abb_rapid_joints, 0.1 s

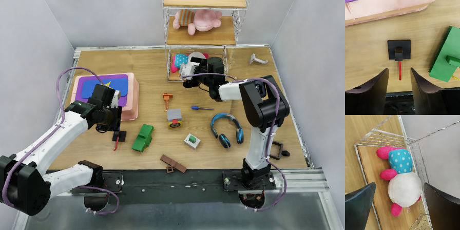R joints 19 111 58 37 -22 -60, 495 -94 124, 71 65 -27, 57 -30 77, 82. L joints -21 63 44 -47 -6 -13, 206 238 98, 40 -4 -91, -10 -100 0, 36. Camera -167 -19 861, 49 2 -87, -1 -100 -2
T_ROB_R: MoveAbsJ [19.3,111.2,57.6,36.8,-22.3,-59.8], vmax, fine, tool0;
T_ROB_R: g_MoveTo 81.6;
T_ROB_L: MoveAbsJ [-21.5,62.9,43.7,-47.4,-6.2,-13.5], vmax, fine, tool0;
T_ROB_L: g_MoveTo 35.7;

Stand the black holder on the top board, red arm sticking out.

T_ROB_R: g_MoveTo 81.8;
T_ROB_L: MoveAbsJ [-21.5,62.8,43.1,-46.8,-6.4,-13.7], vmax, fine, tool0;
T_ROB_L: g_MoveTo 35.1;
